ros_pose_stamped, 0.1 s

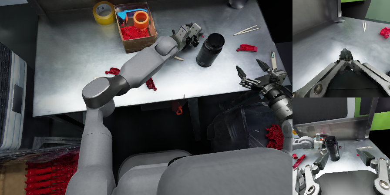R 421 -346 173, 94 23 -25, 23 -97 -1, 88. L 684 -265 7, 50 -75 -44, -83 -55 -1, 0. Camera 112 81 849, 30 -3 -95, -10 -100 0
right_pose: {position: {x: 0.4213, y: -0.3463, z: 0.1728}, orientation: {x: -0.787, y: -0.089, z: -0.606, w: 0.077}}
right_gripper: {position: 0.0882}
left_pose: {position: {x: 0.6841, y: -0.2653, z: 0.0074}, orientation: {x: 0.747, y: -0.403, z: 0.467, w: 0.248}}
left_gripper: {position: 0.0000}

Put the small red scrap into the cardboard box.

left_pose: {position: {x: 0.6840, y: -0.2637, z: 0.0254}, orientation: {x: 0.749, y: -0.404, z: 0.464, w: 0.247}}
